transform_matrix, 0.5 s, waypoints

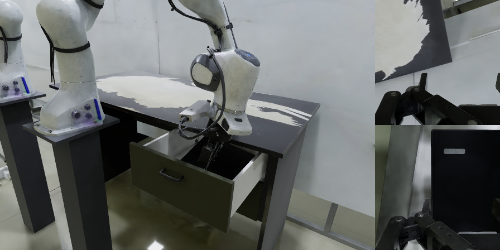R 96 -697 259, -5 25 -97, 99 17 0, 81. L 376 277 721, 47 3 -88, 22 96 15, 88. Camera -475 -1017 665, 76 52 -39, 57 -82 3
right matrix: -0.165 0.985 -0.047 0.096 0.952 0.171 0.252 -0.697 0.257 -0.003 -0.966 0.259; gripper: 0.081
left matrix: -0.856 0.225 0.466 0.376 0.270 0.962 0.032 0.277 -0.441 0.153 -0.884 0.721; gripper: 0.088

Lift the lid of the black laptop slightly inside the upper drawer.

right matrix: -0.162 0.986 -0.046 0.096 0.953 0.169 0.250 -0.697 0.254 -0.003 -0.967 0.258
left matrix: -0.460 0.813 0.358 0.479 0.881 0.467 0.071 0.117 -0.109 0.348 -0.931 0.676
